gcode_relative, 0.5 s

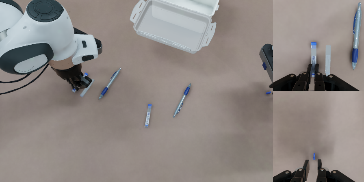R 376 -443 37, -1 0 -100, 98 18 -1, 21. L 390 180 17, 1 0 -100, -50 -87 -1, 10. Camera 0 -3 799, 43 -1 -90, 0 -100 1

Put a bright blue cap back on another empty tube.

T1 G91 G1 X1.5 Y-2.2 Z-15.1 A0.0 B0.0 C-1.1 S20.4
T2 G91 G1 X-5.1 Y-3.3 Z33.8 A-0.3 B0.2 C0.0 S24.7
